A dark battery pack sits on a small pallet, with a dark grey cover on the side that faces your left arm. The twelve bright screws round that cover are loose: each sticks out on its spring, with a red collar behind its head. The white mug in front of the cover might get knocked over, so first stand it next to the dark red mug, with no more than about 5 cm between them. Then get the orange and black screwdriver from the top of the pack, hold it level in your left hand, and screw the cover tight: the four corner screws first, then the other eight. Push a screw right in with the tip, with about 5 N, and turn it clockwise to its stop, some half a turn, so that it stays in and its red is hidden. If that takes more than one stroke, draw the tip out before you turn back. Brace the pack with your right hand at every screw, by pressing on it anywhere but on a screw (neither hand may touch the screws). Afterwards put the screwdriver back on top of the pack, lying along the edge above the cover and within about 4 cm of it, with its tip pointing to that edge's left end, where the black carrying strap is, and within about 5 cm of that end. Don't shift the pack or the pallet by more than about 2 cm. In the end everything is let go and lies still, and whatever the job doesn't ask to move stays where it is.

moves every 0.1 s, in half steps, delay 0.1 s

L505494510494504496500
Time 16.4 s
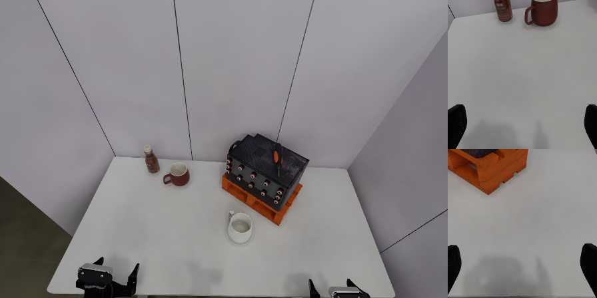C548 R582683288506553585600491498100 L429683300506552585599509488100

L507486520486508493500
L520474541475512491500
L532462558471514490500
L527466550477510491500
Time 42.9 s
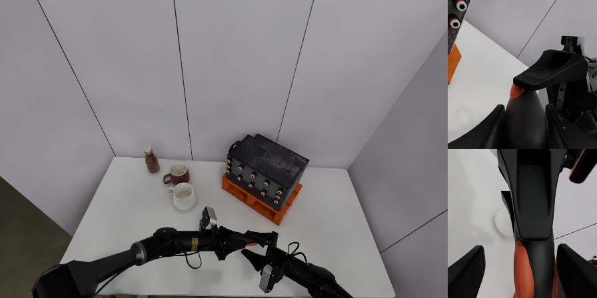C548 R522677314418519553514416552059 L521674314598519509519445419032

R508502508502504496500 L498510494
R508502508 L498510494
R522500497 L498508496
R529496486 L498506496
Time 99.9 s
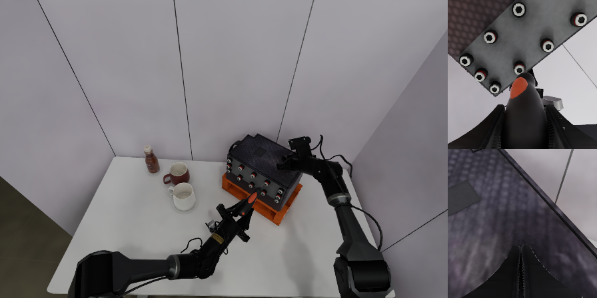C548 R563661386474563573595501533000 L525665340563495578438436546032

R500516498 L500510496
R500518498 L500508498
R500516498 L500508498
R500516498 L498506498
R500516498 L498506498
R500516498 L498504500
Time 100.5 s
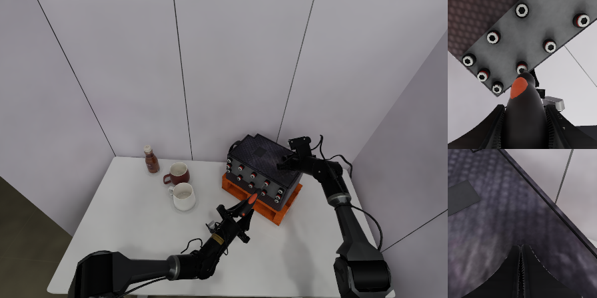C548 R563661386474563573595501533000 L525666339563496578438436546032

R500516498
R500516498
R500516498
R500516498 L504500500
R500516498 L508500502500500498490
R500516498 L510500501
R500516498 L512496503
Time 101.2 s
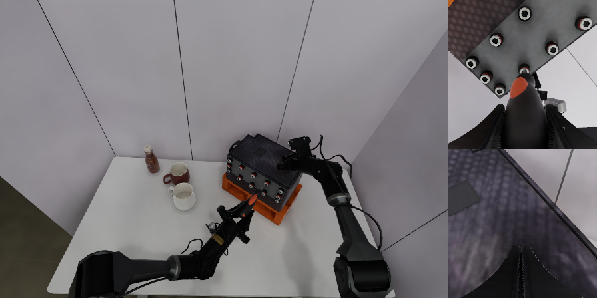C548 R563661386474563573595501533000 L525668339563497578439436547032

R500516498 L508490504
R500516498 L506486502
R500516498 L504486502
R500516498 L504486502
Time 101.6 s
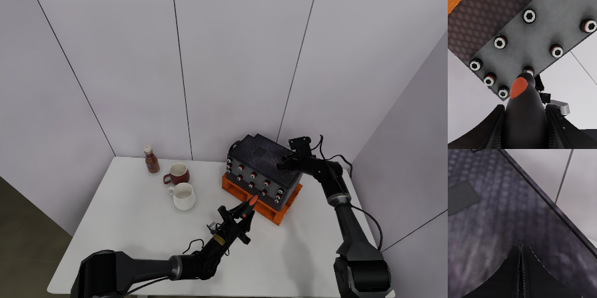C548 R563661386474563573595501533000 L526668339563497578439436547032

R500516498 L504486502
R500516498 L504486502
R500516498 L502488502
R500518498 L502492502
R500516498 L500494502
R500516498 L500496502
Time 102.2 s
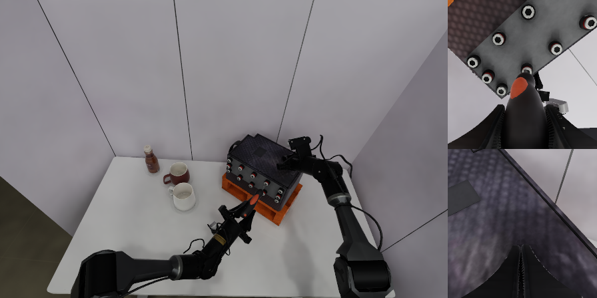C548 R563661386474563573595501533000 L527667339563496578438437547032

R500516498
R500516498
R500516498
R500516498 L498498502500500498490
R500516498 L498496502
R500516498 L498494502500498496490
R500516498 L500494502
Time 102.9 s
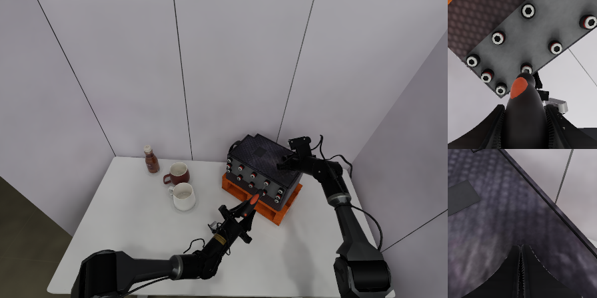C548 R563661386474563573595501533000 L527667339563496578438437547032

R500516498 L498494504
R500516498 L498494502
R500516498 L498494502498498496490
R500516498 L498492504
R500516498 L500494504
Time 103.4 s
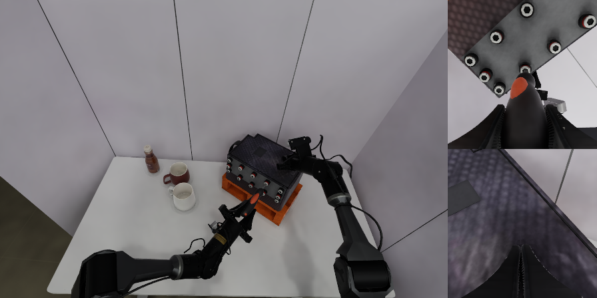C548 R563661386474563573595501533000 L527666340562495578437438547032

R500516498 L502496506
R500516498 L504498506498498496490
R500516498 L504498506
R500516498 L502498504
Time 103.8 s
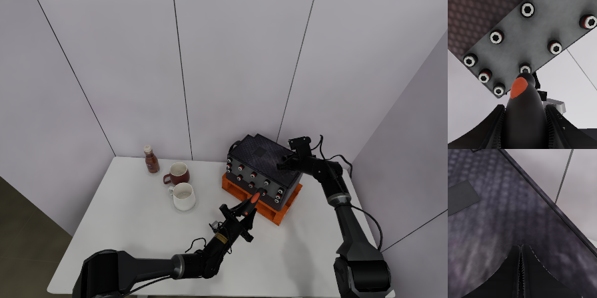C548 R563661386474563573595501533000 L528666340562495578436439547032

R500516498
R500516498
R500516498
R500516498 L500498504
R500516498
R500516498
R500516498
R500516498 L500498504526498536490
R500516498 L502498504555496575490
R500516498 L502500502576496606490
